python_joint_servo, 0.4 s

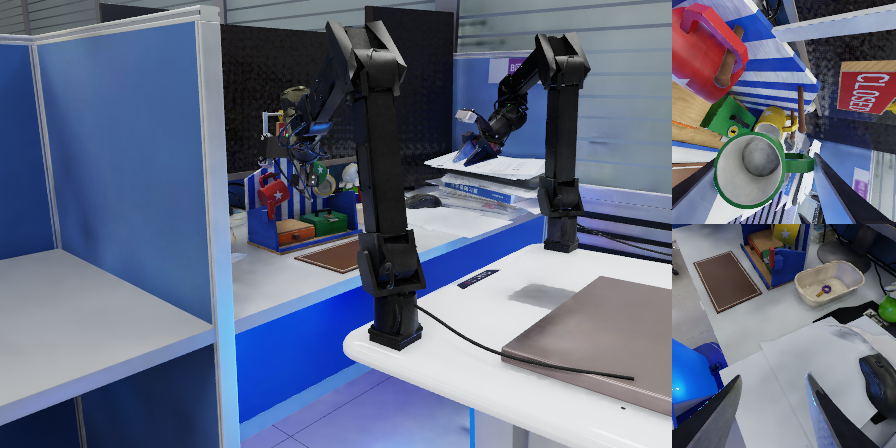R joints -40 91 68 -75 -54 -102, 286 -360 166, 43 65 -62, 84 -54 1, 56. L joints -26 101 72 2 18 -74, 446 32 184, 60 -65 -47, 27 -39 88, 76. Camera -442 910 365, 65 -71 -25, -74 -68 0
right.servo_j([-0.700, 1.580, 1.195, -1.311, -0.936, -1.783])
right.gripper.move(0.056)
left.servo_j([-0.447, 1.769, 1.251, 0.029, 0.317, -1.289])
left.gripper.move(0.076)

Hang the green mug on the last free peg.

left.servo_j([-0.433, 1.812, 1.302, 0.036, 0.337, -1.292])
left.gripper.move(0.063)
